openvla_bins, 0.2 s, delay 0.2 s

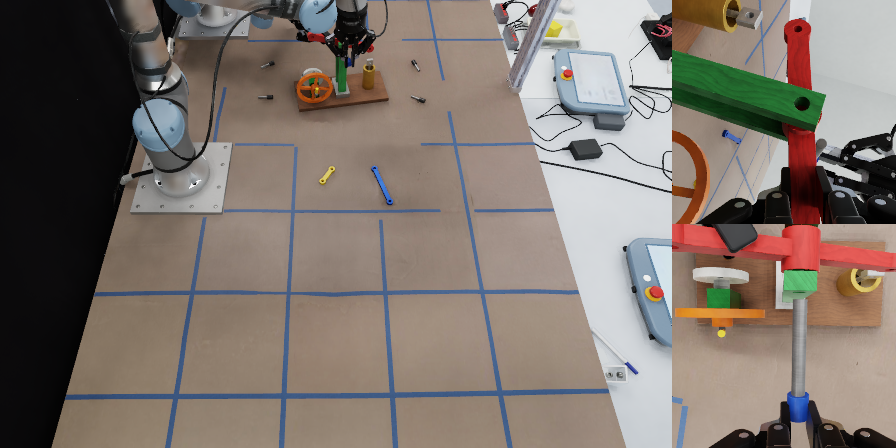R 36 -439 1196, -1 48 88, 98 -15 9, 16. L -33 -535 1266, 66 72 -20, 34 -53 -78, 20. Camera 1018, 0 -51 -86

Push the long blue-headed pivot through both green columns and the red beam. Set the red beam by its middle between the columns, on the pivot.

128 131 133 136 126 129 1 128 128 128 128 128 128 0
